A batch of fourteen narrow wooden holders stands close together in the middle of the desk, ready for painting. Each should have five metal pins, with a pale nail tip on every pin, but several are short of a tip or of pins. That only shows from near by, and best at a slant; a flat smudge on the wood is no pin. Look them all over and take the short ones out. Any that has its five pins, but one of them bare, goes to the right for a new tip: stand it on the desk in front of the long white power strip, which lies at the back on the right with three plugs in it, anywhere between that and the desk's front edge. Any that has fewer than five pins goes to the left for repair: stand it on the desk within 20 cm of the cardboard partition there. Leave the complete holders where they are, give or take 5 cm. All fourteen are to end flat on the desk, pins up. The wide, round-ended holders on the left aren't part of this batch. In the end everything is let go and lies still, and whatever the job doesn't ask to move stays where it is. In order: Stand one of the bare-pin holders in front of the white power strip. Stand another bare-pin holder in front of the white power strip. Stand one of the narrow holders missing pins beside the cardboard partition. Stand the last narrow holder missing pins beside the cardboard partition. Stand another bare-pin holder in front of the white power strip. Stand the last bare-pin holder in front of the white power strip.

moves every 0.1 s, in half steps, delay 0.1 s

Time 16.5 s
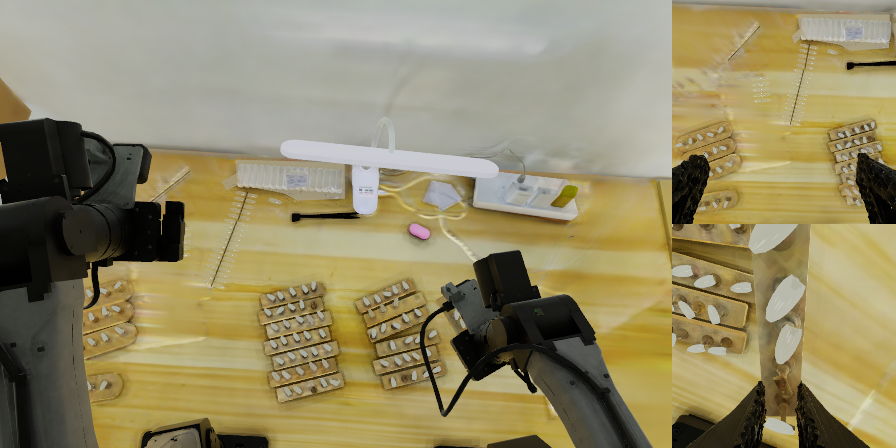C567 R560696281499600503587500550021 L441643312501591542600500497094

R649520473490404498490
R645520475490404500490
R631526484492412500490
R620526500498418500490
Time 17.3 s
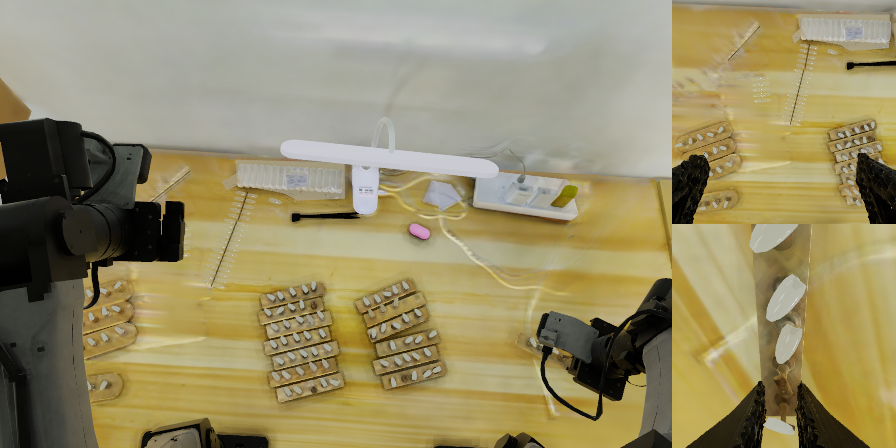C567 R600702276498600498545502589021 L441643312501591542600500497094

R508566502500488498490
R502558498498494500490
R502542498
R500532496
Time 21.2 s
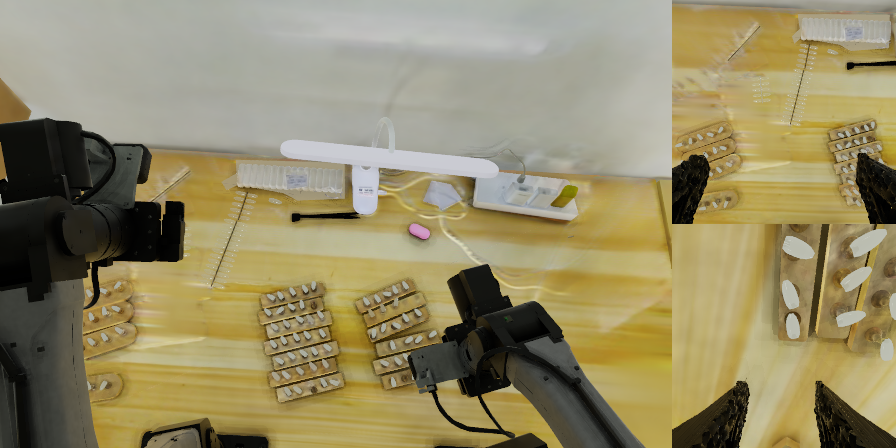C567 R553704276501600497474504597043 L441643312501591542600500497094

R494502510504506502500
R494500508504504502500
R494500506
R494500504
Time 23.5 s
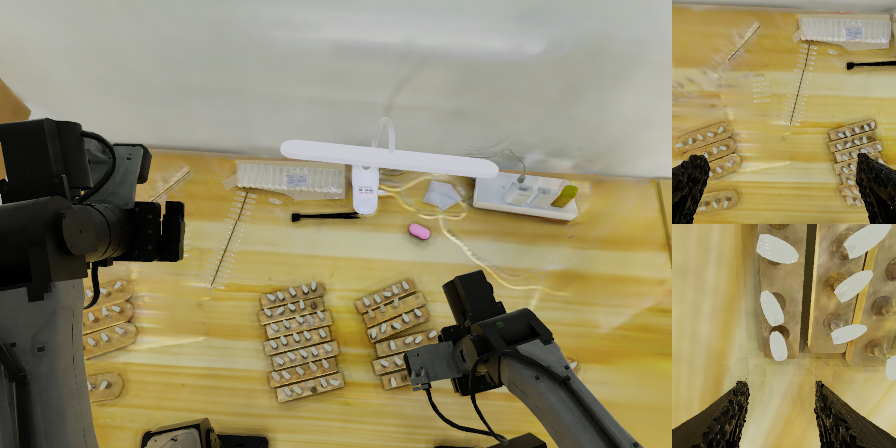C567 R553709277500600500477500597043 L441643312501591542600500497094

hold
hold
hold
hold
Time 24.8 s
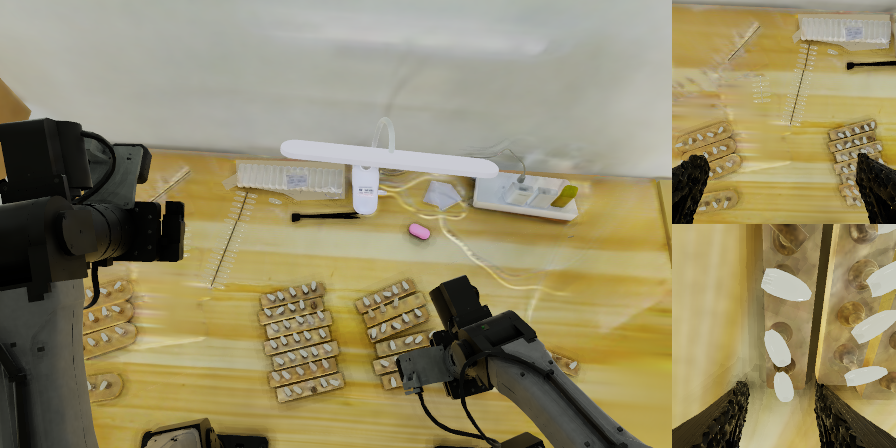C567 R549713276501600499476502597043 L441643312501591542600500497094

R475484519506506504500
R487490511504504502500
R494498504502502502500
R496498504
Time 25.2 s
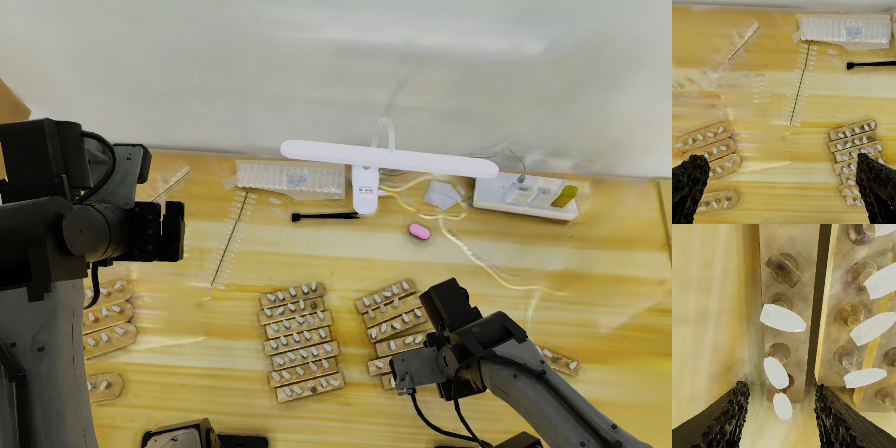C567 R548713275501600498477502597043 L441643312501591542600500497094

R496498504
R496498502
R498498502
R498498502
R498498502
R498498502
R498498502
hold
R498498502
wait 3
R500498502500500500493
R500498502500500500493
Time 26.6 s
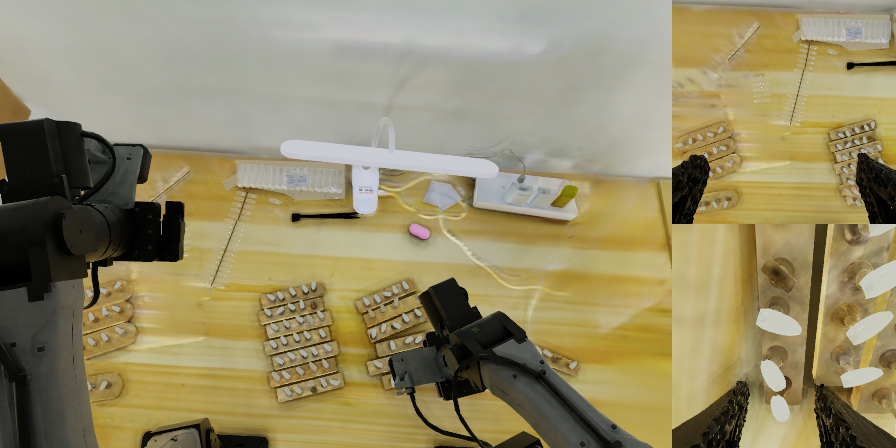C567 R547713276501600499478501597042 L441643312501591542600500497094

R500498502500500500486
R500498502500500500486
R500498502500500500486
R500498502500500500486
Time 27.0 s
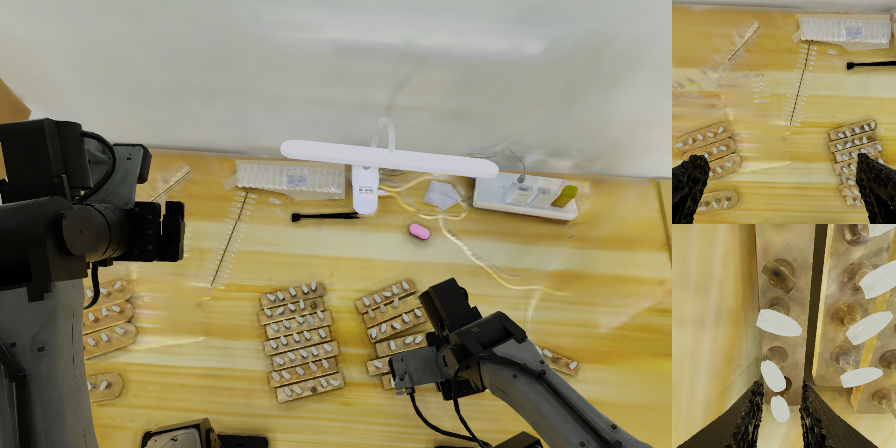C567 R547713276500600499478502597023 L441643312501591542600500497094

R500498502500500500488
R500498502500500500489
R498498502500500500493
R498498502500500500493
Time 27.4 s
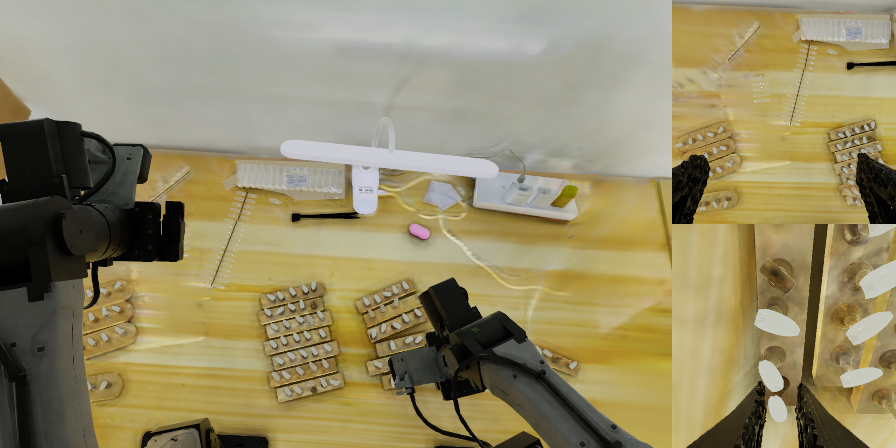C567 R547713276500600499478502597020 L441643312501591542600500497094

R498490502500500500493
R500484502
R502470502
R504458496
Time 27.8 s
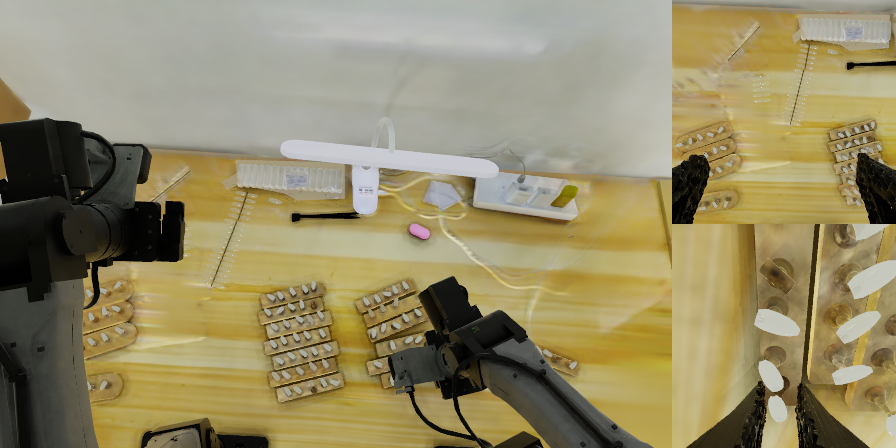C567 R547712276500600499477501597020 L441643312501591542600500497094

R508450494
R512450491
R517458487494500496490
R517466483492498496490
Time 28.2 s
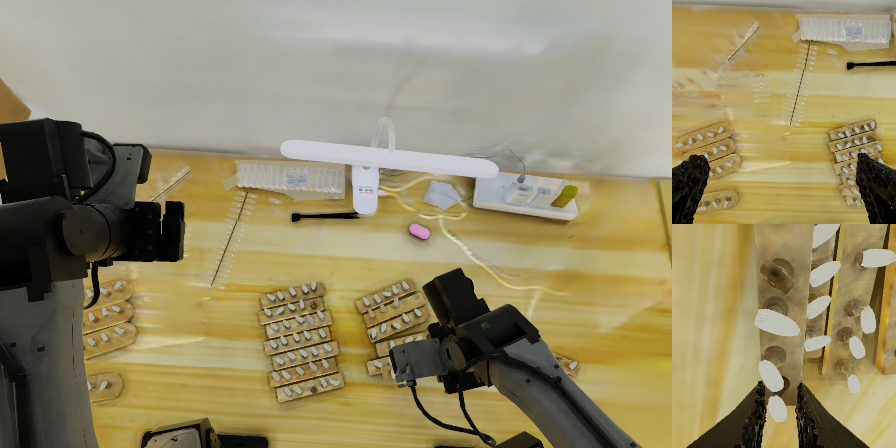C567 R546705278499600502479498598020 L441643312501591542600500497094

R515474483494498496490
R513480487494498496490
R511486488496498498490
R508490490
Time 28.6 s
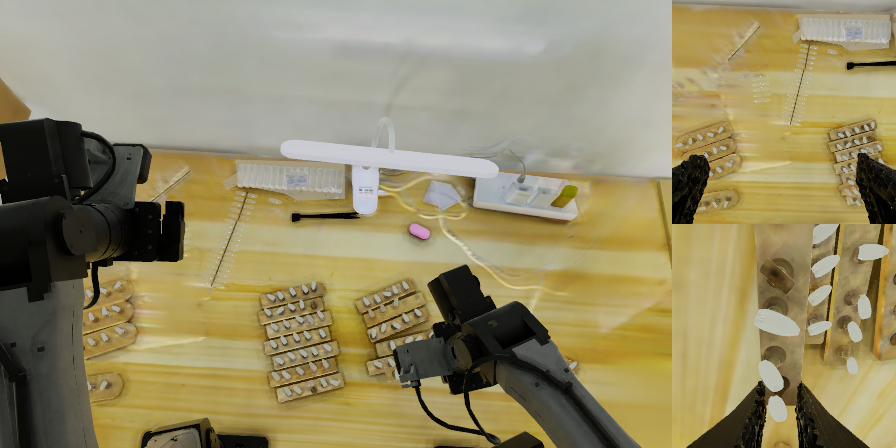C567 R547702277499600500479500598020 L441643312501591542600500497094

R508492492
R506494492
R506494492
R504494494
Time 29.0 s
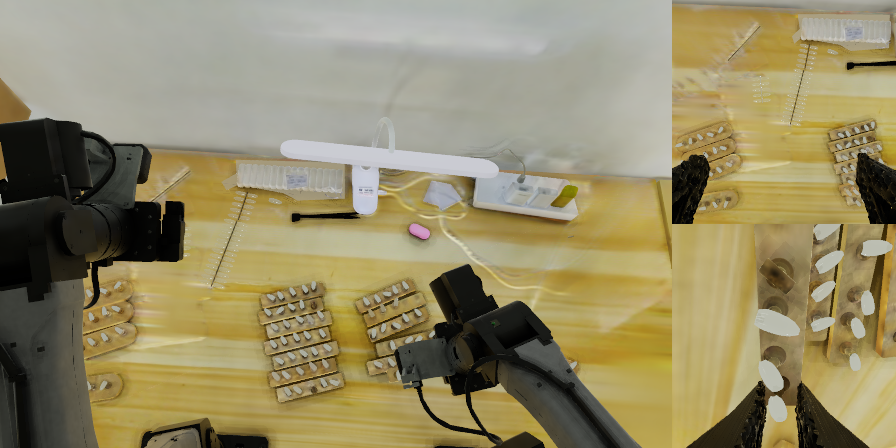C567 R548701277500600500479500598020 L441643312501591542600500497094

R504496496
hold
hold
hold
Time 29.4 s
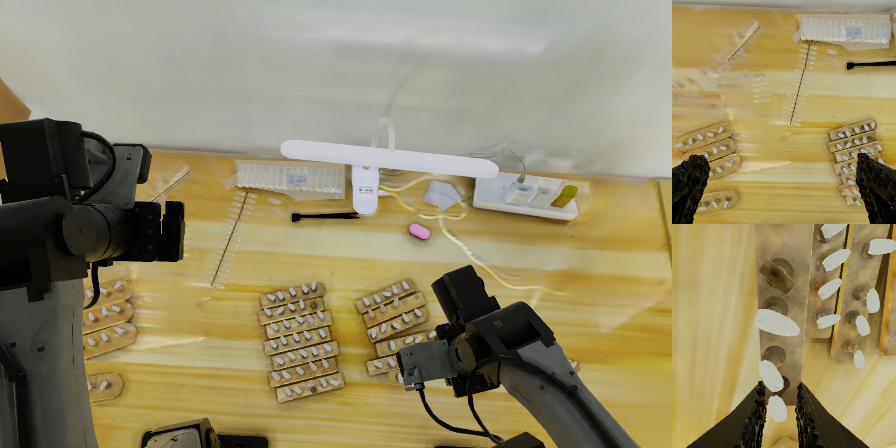C567 R548701276500600499478501598020 L441643312501591542600500497094

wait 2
R520494507500504498490
R538490510500510498490
R571486517500520498490
R591486518500524498490
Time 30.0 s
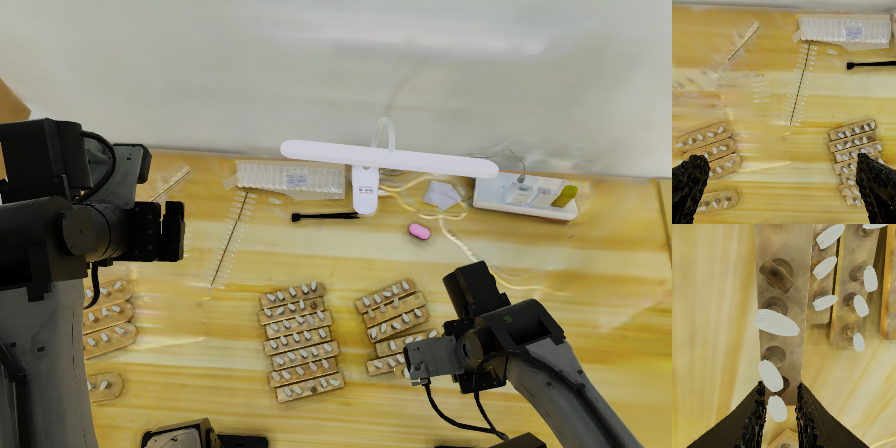C567 R552700278500600499483501599020 L441643312501591542600500497094

R621492524498532498490
R637496526498536498490
R649502529496540500490
R649506531496540500490
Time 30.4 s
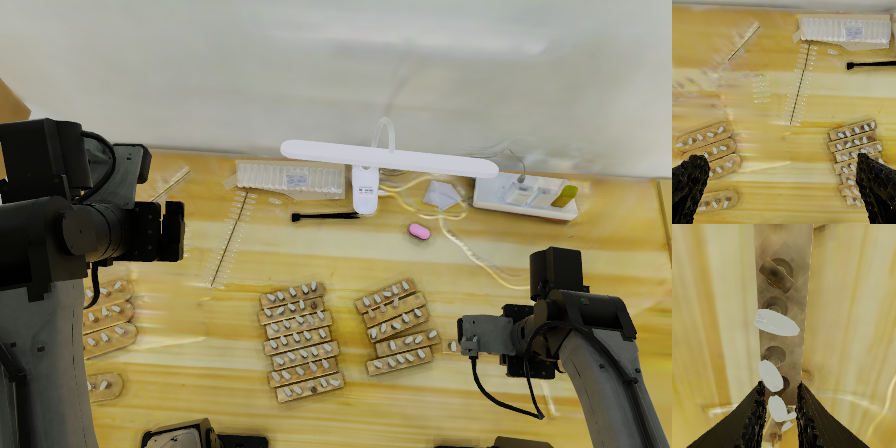C567 R573697282500600500511500599020 L441643312501591542600500497094

R639514535498534500490
R628520540502530498490
R602542537504520496490
R583560532504514496490
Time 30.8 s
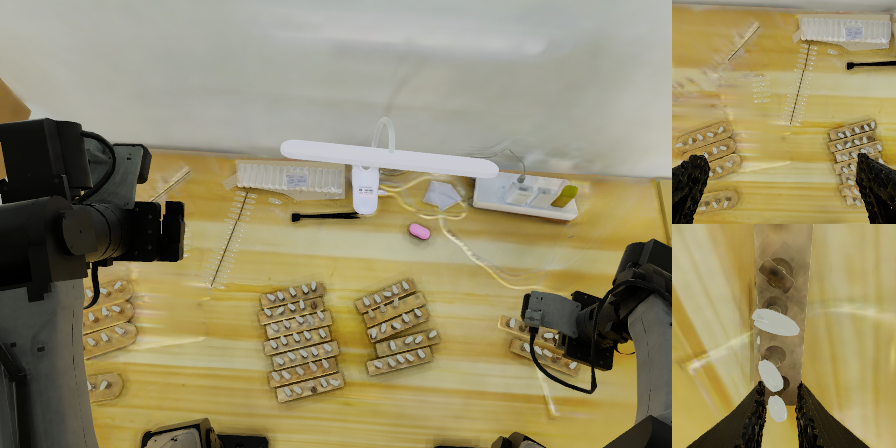C567 R598699286498600497536503593020 L441643312501591542600500497094

R547570524504504496490
R527572521
R513562515
R504558504
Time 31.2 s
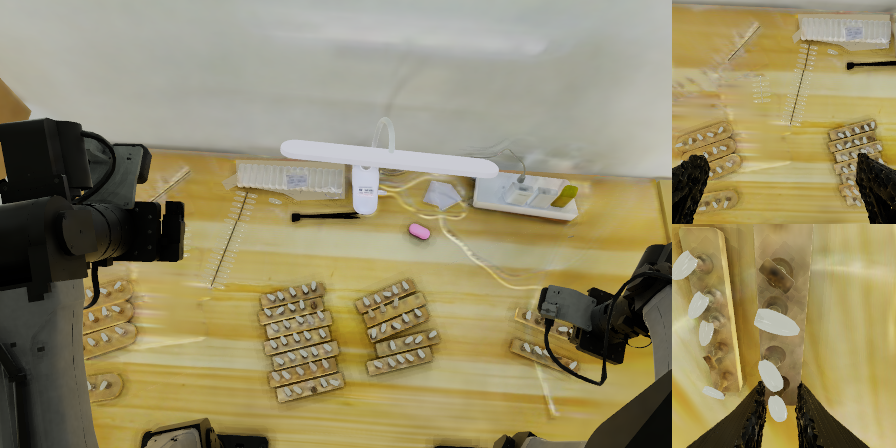C567 R604706288499600499538502592020 L441643312501591542600500497094

R502544502
R500534500
R498528498
R496528494
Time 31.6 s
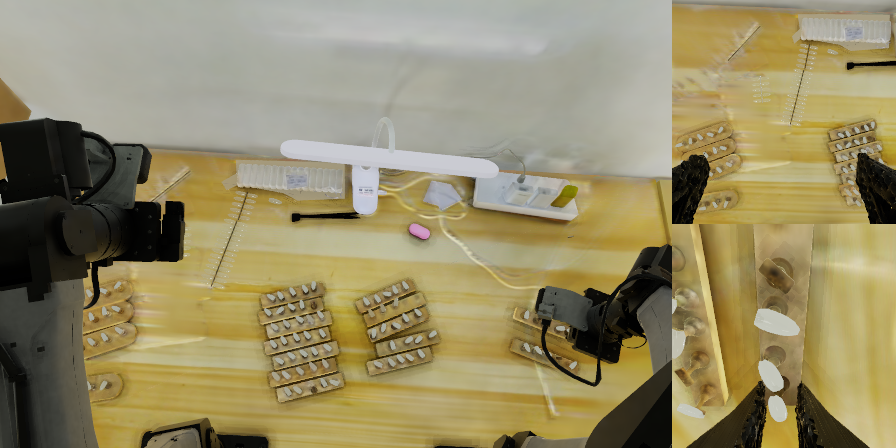C567 R604709290500600500538500592020 L441643312501591542600500497094

R494528492
R492528492
R494522494
R498512498
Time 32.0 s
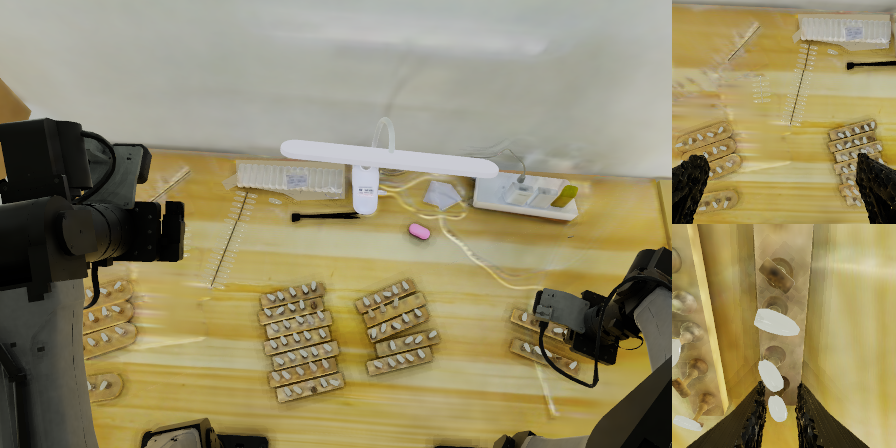C567 R604711289499600499538501593020 L441643312501591542600500497094

R500504502
hold
hold
hold
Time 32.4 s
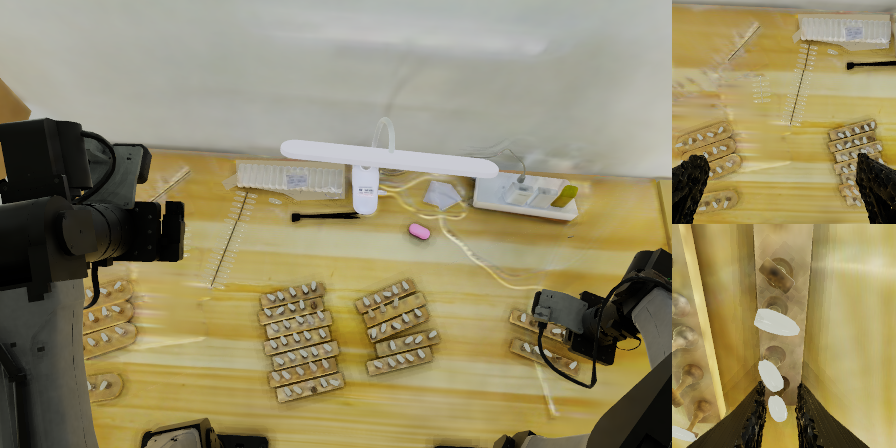C567 R604712289500600499538501593020 L441643312501591542600500497094

hold
R498500498498500500514
R498500498498500500514
R500500498498502500510
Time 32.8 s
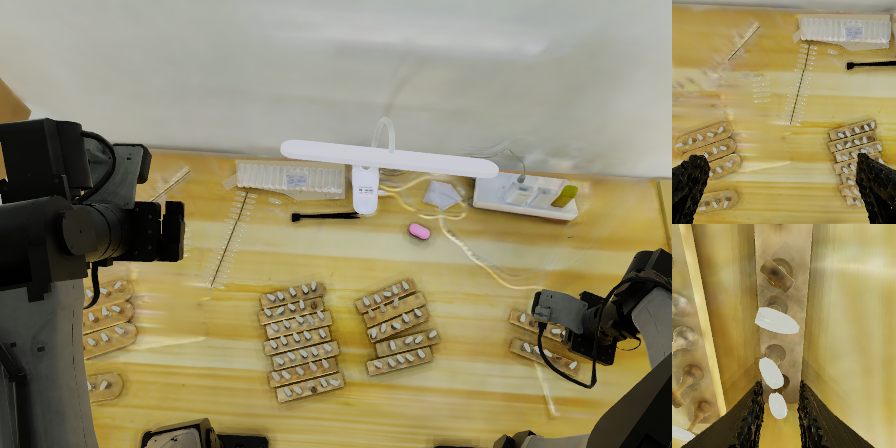C567 R604712289500600499538501593028 L441643312501591542600500497094

hold
hold
hold
R502484498 L520508501510504500460
R502470496 L540514500522508501460
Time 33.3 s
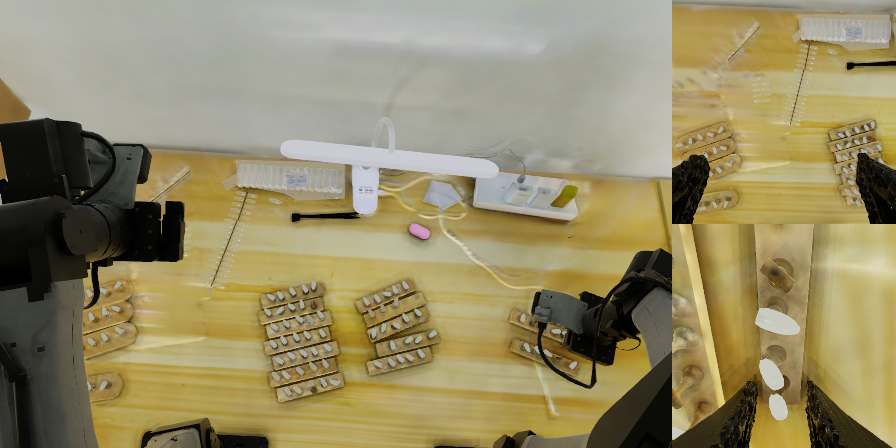C567 R604713289500600499538501593033 L441643312501591542600500497085

R504446496 L572524501530516503469
R508420498 L590518506538520508489
R512408501 L613522515541524512494
R510410496 L625532522539526516500
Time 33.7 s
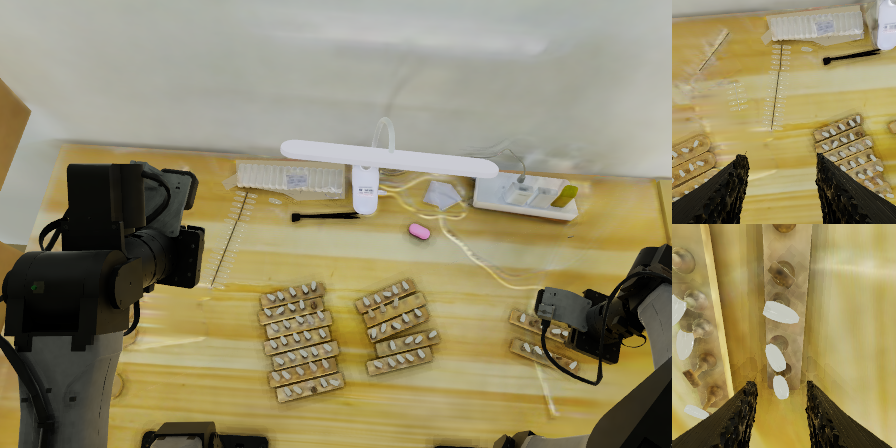C567 R604708289499600498538502592033 L455650309507587549598502482045

R507430488 L635538524527528519500
R503446486 L637538528519526521500
R503460488 L639540531511524523500
R502468492 L639554527503526526500
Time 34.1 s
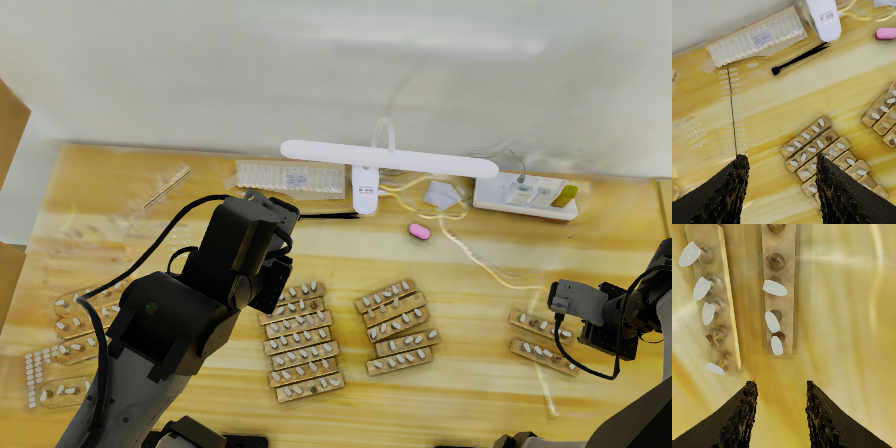C567 R605700289498600498539502592033 L481658308513584553589513457045

R504470496 L641558521499528528500
R506472498504496496500 L645546519499532526500
R508472500504496496500 L653534521493534524500
R508472500504496496500 L655536517483538523500
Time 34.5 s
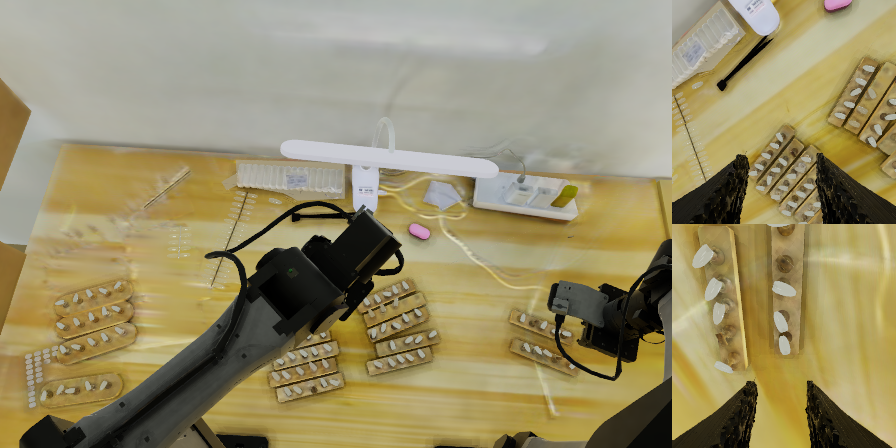C567 R605700288497600497539504592033 L505671308509590543575523438045

R506476502504498496500 L652546509477540525500
R502486500 L643558493473544529500
R500496498 L617572479473544529500
L597584473477542527500
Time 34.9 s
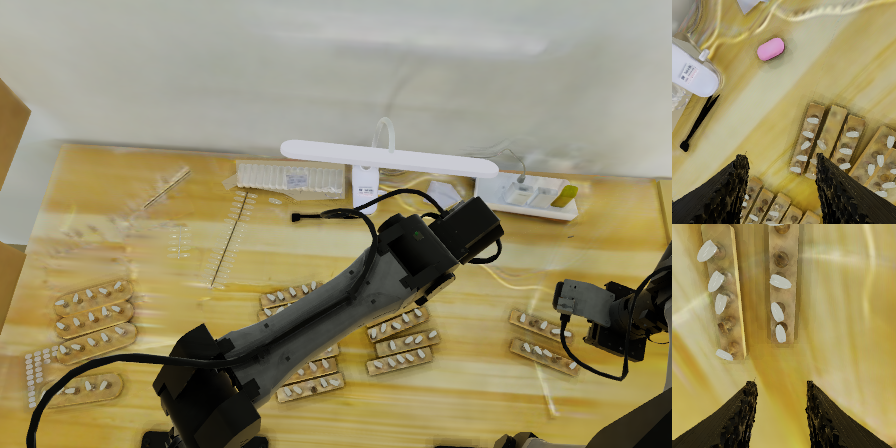C567 R606696288499600499538501592033 L534679313508593535559524423045

L555594473475536525500
L533598478475532523500
L513590481471526517500
L503580482469520513500
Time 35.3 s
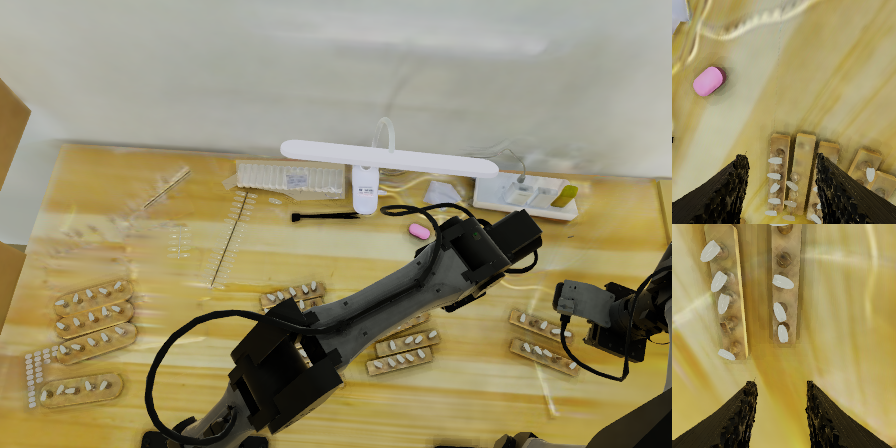C567 R606696288499600499538502592033 L545694311503597524543521412045

L499560484470514509500
L496546490472510507500
L492528492478506505500
L489518487482504505500
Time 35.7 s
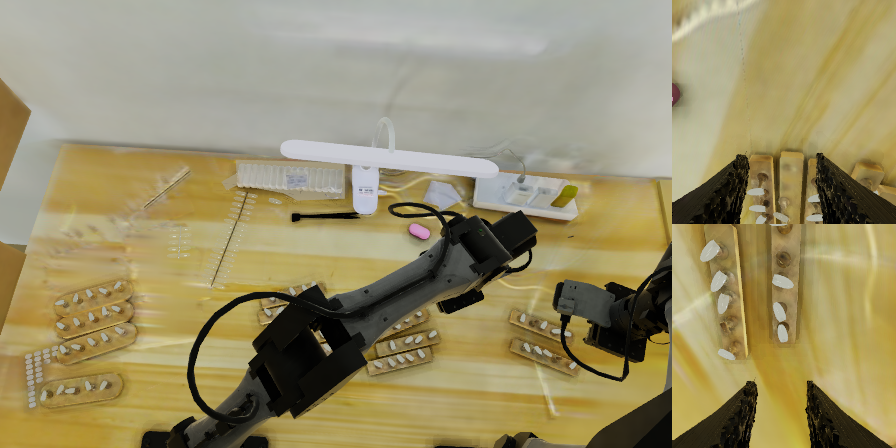C567 R606696288499600499538502592033 L547702310502599513537512408045

L487512483486504507500
L489512485490504508500
L489512487490504508500
L487514487490504508500
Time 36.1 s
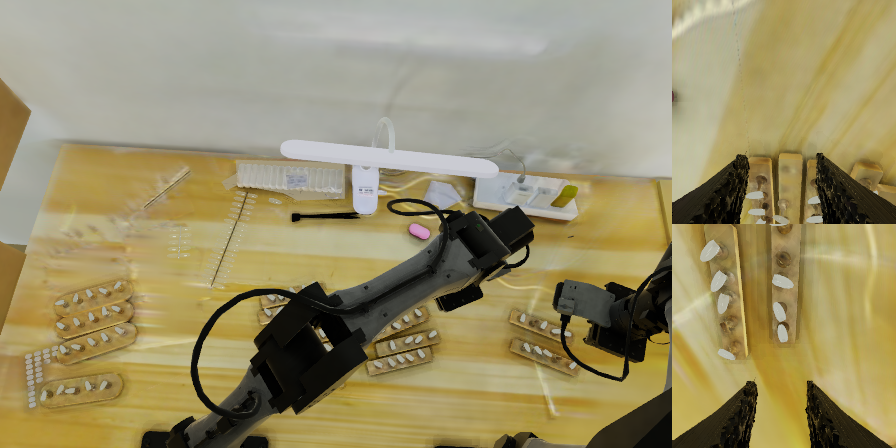C567 R606696288499600499538502592033 L547703310503599511536509407045

L488512489492504508500
L490508494494502506500
L494502498
hold
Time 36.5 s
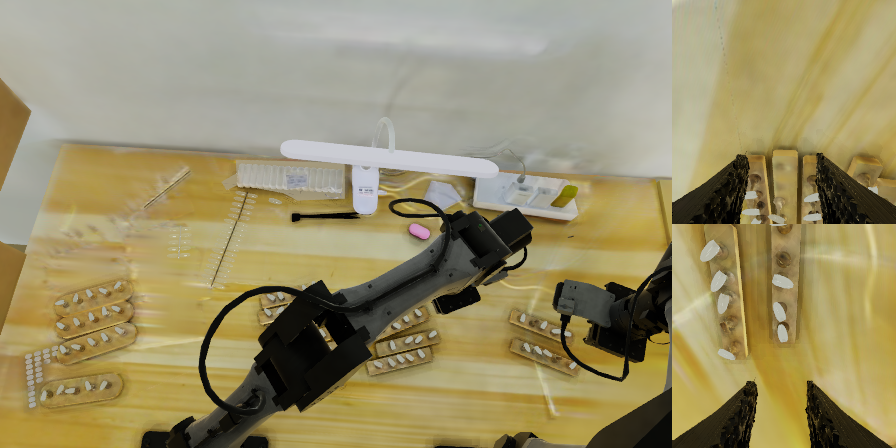C567 R606696288499600499538502592033 L546705308499600506534506406045

hold
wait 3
L504504502
L508510502498498500500
L508518502494498500500
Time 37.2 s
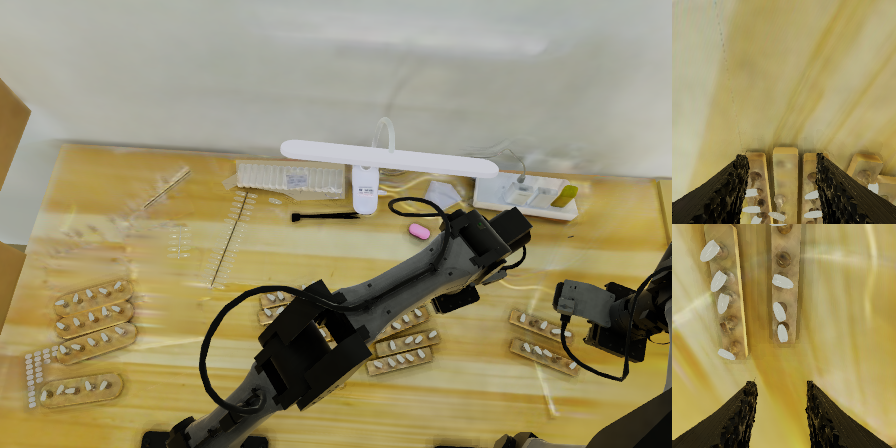C567 R606696288499600499538502592033 L546704308499600506535506406045

L504522500492498500500
L498522498490498502500
L498520498490498500500
L500514498494498500500
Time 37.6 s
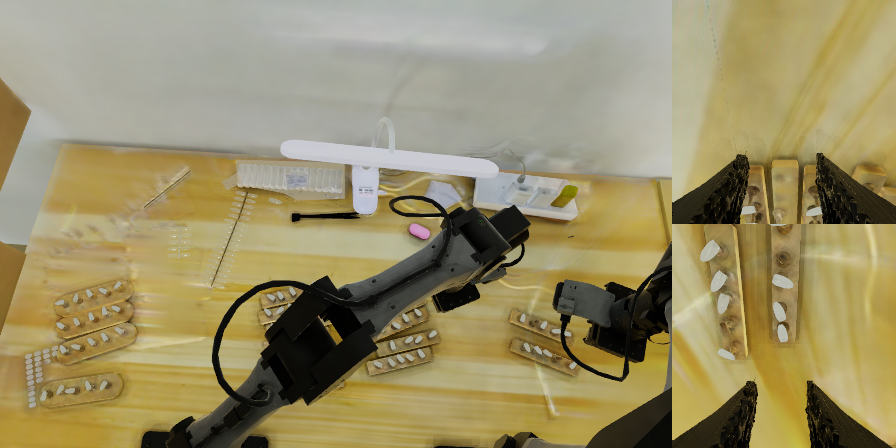C567 R606696288499600499538502592033 L547707309499600503535503407045

L500510496
L500506496
L500506496
L500506496
L500506496
L500506496
L500506496
L500506498
L500506498
L500506498
L500504498
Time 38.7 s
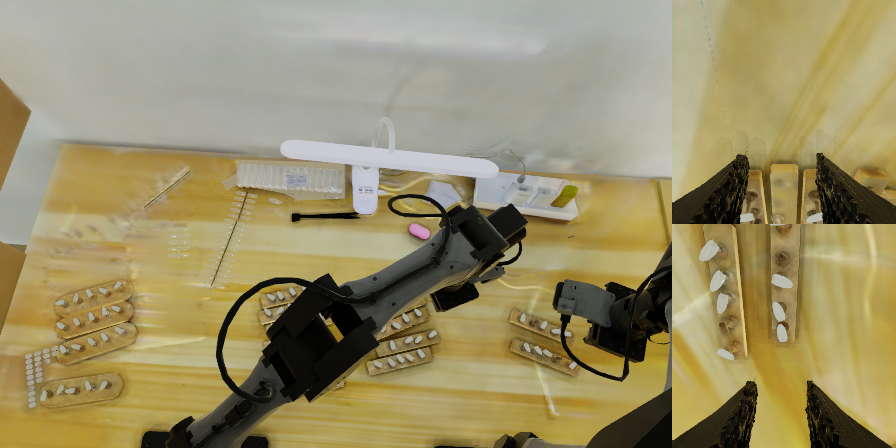C567 R606696288499600499538501592033 L546709309499600501536501407045

hold
hold
hold
L502518502
L504534504500500498500
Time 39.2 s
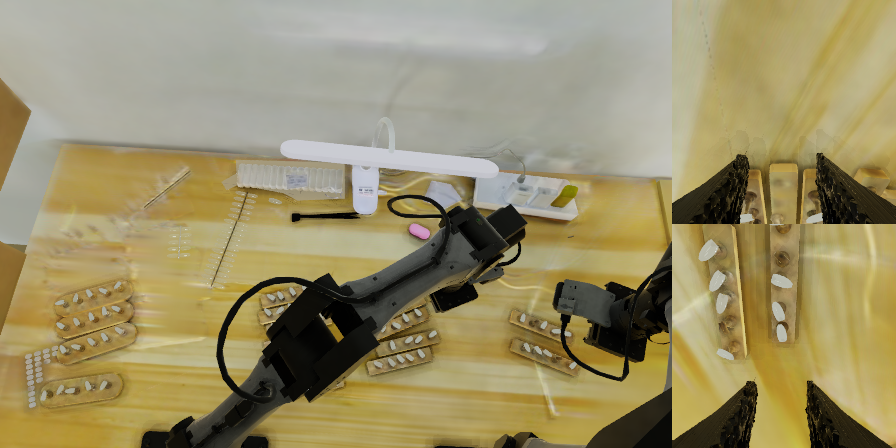C567 R606696288499600499538501592033 L546709308499600501536501407045

L508516506502500494500
L516490509507500488500
L508476506509500488500
L496474504509500488500
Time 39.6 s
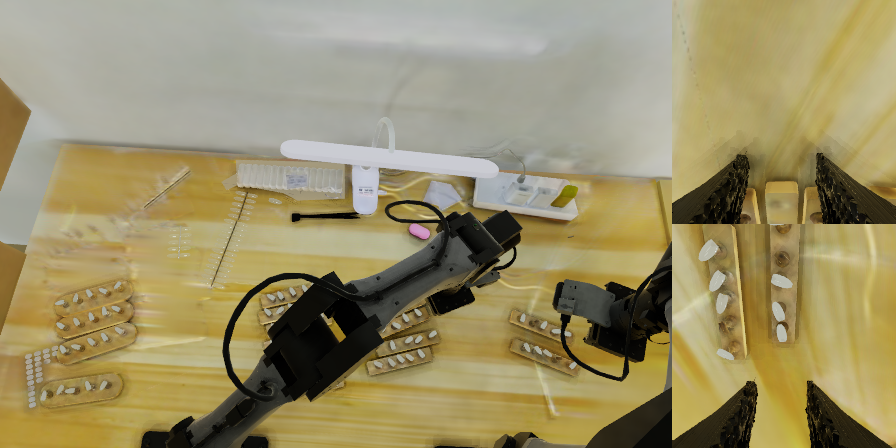C567 R606696288499600499538501592033 L546713308499600500536500407045

L484474497506500490500
L474474495504500494500
L478474497
L482474499
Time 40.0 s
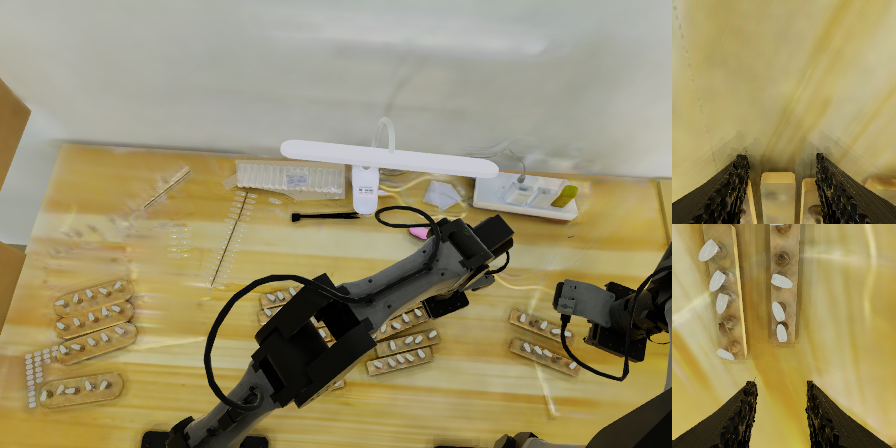C567 R606696288499600499538501592033 L544713306502600501536500407045

L486482501500500502500
L484490499498500506500
L486490501498500506500
L486488501498500506500
